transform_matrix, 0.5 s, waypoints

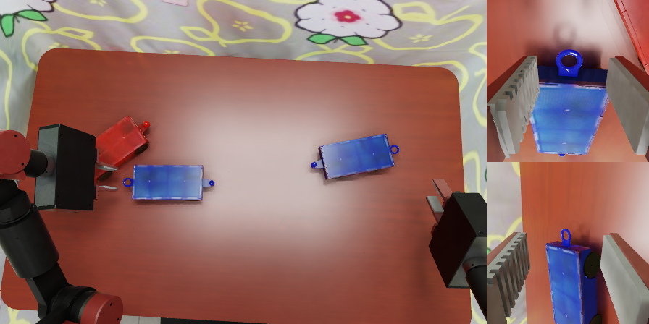R 356 -367 122, 76 -5 -65, -65 -3 -76, 37. L 397 272 80, 0 -30 -95, 100 4 -2, 36. Camera 294 2 805, 18 0 -98, -1 -100 0
right matrix: -0.018 -0.652 0.758 0.356 -0.998 -0.035 -0.054 -0.367 0.062 -0.757 -0.650 0.122; gripper: 0.037
left matrix: -0.042 0.999 -0.003 0.397 0.952 0.039 -0.303 0.272 -0.303 -0.016 -0.953 0.080; gripper: 0.036

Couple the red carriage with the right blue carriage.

right matrix: 0.065 -0.952 0.298 0.429 -0.985 -0.109 -0.131 -0.329 0.157 -0.285 -0.946 0.103; gripper: 0.036
left matrix: -0.401 0.915 -0.048 0.410 0.916 0.401 -0.012 0.347 0.008 -0.049 -0.999 0.081
